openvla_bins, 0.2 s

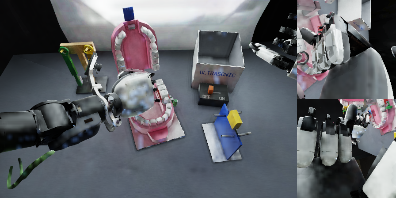R 247 -81 354, -23 9 97, 89 42 17, 64, tips 37 117 71, 39 29 80, 25 72 4, 39 72 -9, 54 69 -26. L -57 -17 522, -3 27 96, 96 -27 10, 20, tips 32 -91 67, 31 -47 68, 17 -69 6, 32 -69 -7, 46 -70 -20. Camera 485, -5 -59 -81

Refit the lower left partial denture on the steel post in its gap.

128 128 128 128 128 128 157 128 128 128 128 128 128 128 128 128 128 128 128 128 128 128 128 130 131 127 128 128 0 128 128 128 128 128 128 128 128 128 128 128 128 128 128 128
